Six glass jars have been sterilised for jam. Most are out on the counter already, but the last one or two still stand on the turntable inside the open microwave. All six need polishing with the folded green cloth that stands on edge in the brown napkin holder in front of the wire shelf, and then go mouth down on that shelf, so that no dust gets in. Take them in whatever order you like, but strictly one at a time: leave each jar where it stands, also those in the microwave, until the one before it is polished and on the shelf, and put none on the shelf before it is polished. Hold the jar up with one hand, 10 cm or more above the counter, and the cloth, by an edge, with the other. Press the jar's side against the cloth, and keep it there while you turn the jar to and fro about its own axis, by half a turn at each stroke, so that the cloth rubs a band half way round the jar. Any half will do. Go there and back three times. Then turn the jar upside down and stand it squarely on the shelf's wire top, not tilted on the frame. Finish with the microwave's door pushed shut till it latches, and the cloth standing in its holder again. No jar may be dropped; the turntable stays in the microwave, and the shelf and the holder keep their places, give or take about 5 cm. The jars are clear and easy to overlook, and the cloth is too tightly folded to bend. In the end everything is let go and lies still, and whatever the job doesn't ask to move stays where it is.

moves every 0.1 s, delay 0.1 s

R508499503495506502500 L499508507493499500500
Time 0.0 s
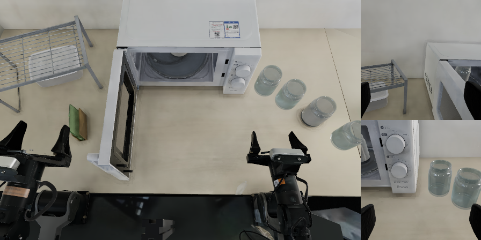C568 R564671309499527596600503500100 L423634301512504599599496488100

R517499506489512504500 L497515513486498500500
R524497509486516506500 L496521518481497501500
R526495510485517507500 L495523519480496500500
R528496511485517507500 L495523519479496500460
R529498511484518508500 L495524518479497500460
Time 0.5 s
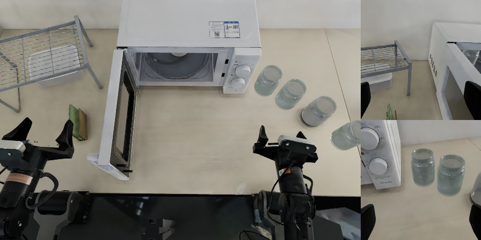C568 R572671311513542590598508482100 L422641307508524597600495493092

R532499511484518508500 L496523517479497500460
R533500511484518508500 L495524517479497500475
R536500511484517508500 L494524517479497500488
R538501511484517509500 L493524517479496500500
R541502511484516509500 L493524516480496500500
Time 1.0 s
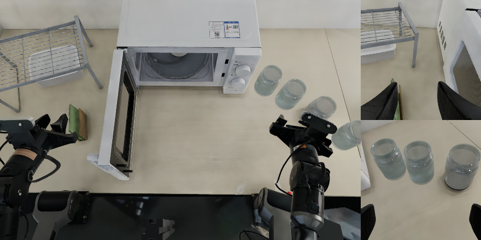C568 R585671316527564572589512456100 L420651314505551586600494498041

R542503511484516509500 L492525515480496500500
R528503507490510506500 L495517510486498500500
R529504505490510506500 L496516509487498500500
R535506504488512508500 L495518510485498500500
R531503504490510506500 L495515509487498499500
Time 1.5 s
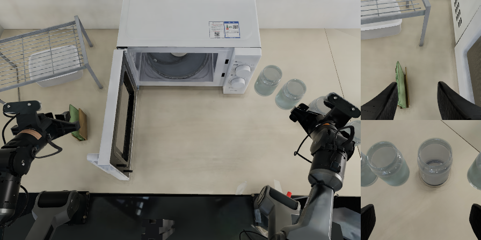C568 R600672319531578554577512438100 L417659319501570571600495504041

R533504503490510507500 L494517509486498499500
R537505503489511508500 L494518509485498500500
R535504502490510507500 L496517509487499500500
R536506501490510508500 L495518508487498500500
R539507500490511509500 L494519508486498500500
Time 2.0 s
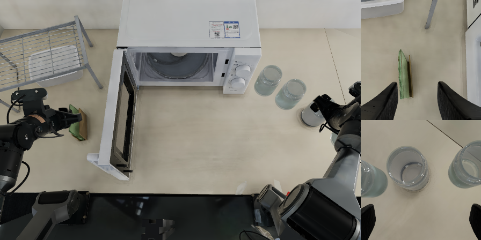C568 R614674322528588537566510426100 L415666323499583556600496507041

R538507499490511508500 L493518508486498500500
R538507498490511508500 L493518508486498499500
R538508497490510508500 L493519507486498499500
R536507496490509508500 L493517506487498500500
R527506496492507506500 L495513504490499500500
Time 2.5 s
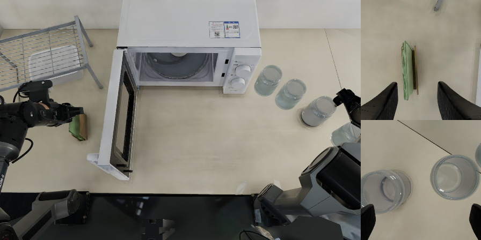C568 R629677323522595522553507416100 L413675326498592539599497511041

R522505495493506505500 L496511504491499500500
R519505495494506504500 L496510503492499500500
R518504495495505503500 L496509503492499500500
R516504495496504503500 L496508502493499500500
R514503495496503502500 L497507502494499500500
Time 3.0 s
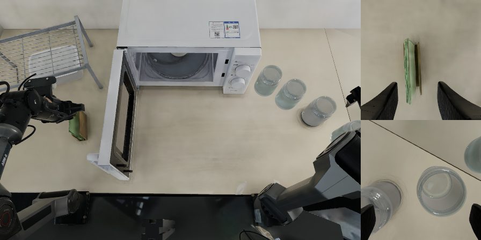C568 R637679322516598514547505412100 L412679328498596529599499511041

R513503495496503502500 L497507501495499500500
R511503495496503502500 L497506501495499500500
R511502495496503502500 L497506501495498500500
R511502495497503502500 L497506501495499500500
R508502495497503501500 L498504500496499500500
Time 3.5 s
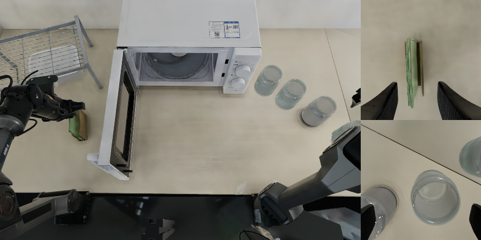C568 R641680322514598510544503410100 L411681329498597523599499512041

R505501495498502501500 L499502500
R504501496
R503500496
R503501496
R503501496
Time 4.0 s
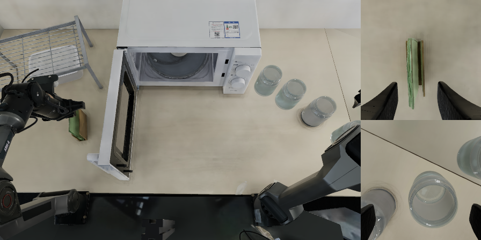C568 R642681322513599509542503409100 L410682329498598521599500513041

R503500497
R502500498
hold
hold
hold
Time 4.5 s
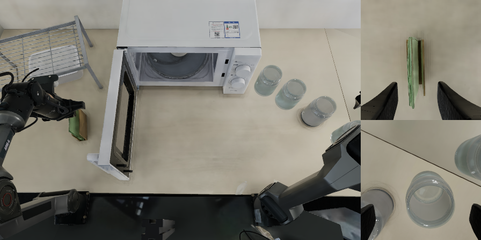C568 R643681321513599508542502409100 L410682329497598520599500513041

R498513494497500504500
R497525488495500508500
R496532488495500509500
R495534491496499508500
R495531496498499506500
R497527500500499504500
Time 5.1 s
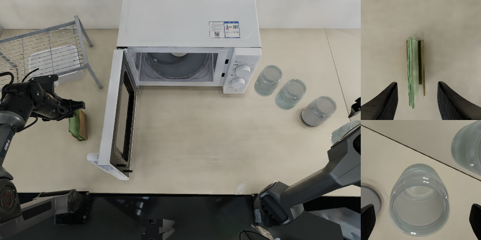C568 R642690317504600502541500409100 L410682329497598520599500513041

R499518502
R499515503501500502500
R498514504
R498514503
R498511503
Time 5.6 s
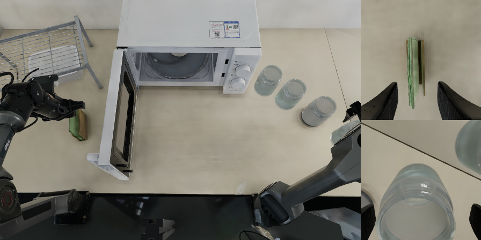C568 R643697316502600500542499409100 L410682329497598520599500513041

R498510503501500502500
R497511503
R497511503
R498510503
R498508503
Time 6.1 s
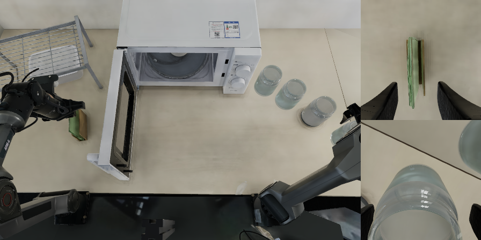C568 R642701316500600499542499409100 L410682329497598520599500513041

R498505503
R498503503
R497503503
R497503503
R498503503501500501491
R498502502501500501491
